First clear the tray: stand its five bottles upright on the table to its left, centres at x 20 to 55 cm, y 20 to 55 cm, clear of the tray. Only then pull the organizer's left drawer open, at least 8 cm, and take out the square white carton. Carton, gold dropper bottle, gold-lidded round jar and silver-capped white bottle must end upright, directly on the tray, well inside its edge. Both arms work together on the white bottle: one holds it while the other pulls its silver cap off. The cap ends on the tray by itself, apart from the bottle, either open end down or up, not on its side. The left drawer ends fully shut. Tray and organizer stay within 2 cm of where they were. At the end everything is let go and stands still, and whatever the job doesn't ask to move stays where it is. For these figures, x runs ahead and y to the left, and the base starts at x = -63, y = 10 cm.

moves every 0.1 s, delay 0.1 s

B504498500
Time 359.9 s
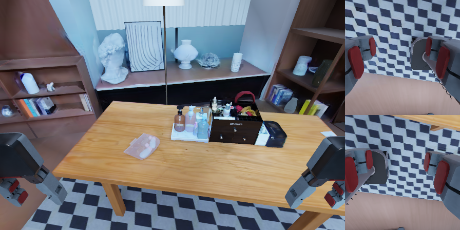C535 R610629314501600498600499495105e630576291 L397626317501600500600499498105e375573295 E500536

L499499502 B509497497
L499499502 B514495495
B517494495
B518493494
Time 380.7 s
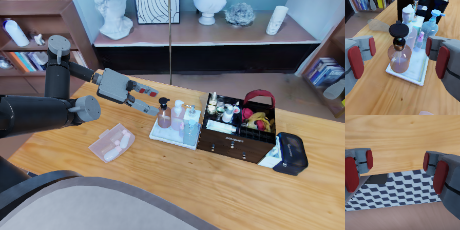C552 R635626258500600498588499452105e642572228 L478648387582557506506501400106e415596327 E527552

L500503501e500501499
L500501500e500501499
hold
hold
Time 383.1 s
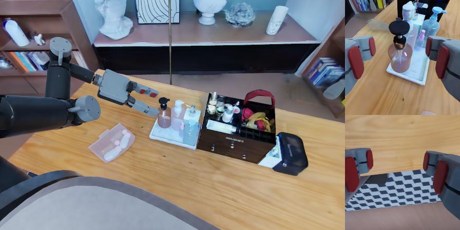C552 R635626258500600498588499452106e642572228 L478649388582557506505502400106e415596327 E527552

hold
hold
hold
hold
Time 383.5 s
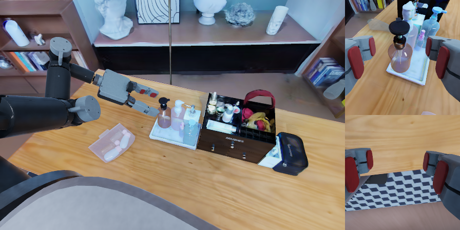C552 R635626258500600498588499452105e642572228 L478649388582557506505502400106e415596327 E527552

hold
hold
hold
hold
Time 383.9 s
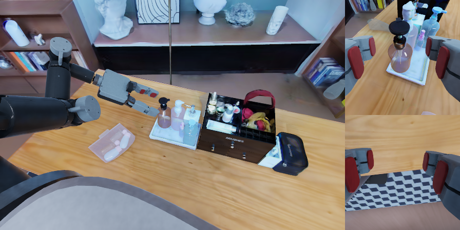C552 R635626258500600498588499452104e642572228 L478649388582557506505502400106e415596327 E527552

hold
hold
hold
hold
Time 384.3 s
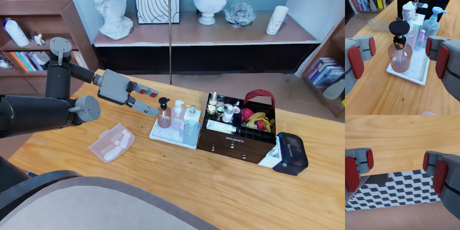C552 R635626258500600498588499452105e642572228 L478649388582557506505502400106e415596327 E527552

L501502500500500499462
L503503501500499499462
L504504501
L504503502
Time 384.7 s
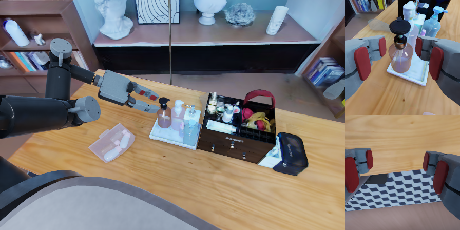C552 R635626258500600498588499452105e642572228 L478650388582557506506502400067e415596326 E527552

L504503501
L504503501
L506505501
L507506501
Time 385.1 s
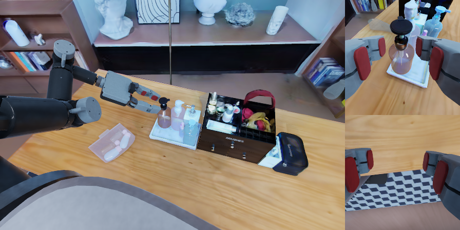C552 R635626258500600498588499452104e642572228 L480651389582557507507502400068e416597326 E527552

L508506500
L508506500
L509506500
L509506500
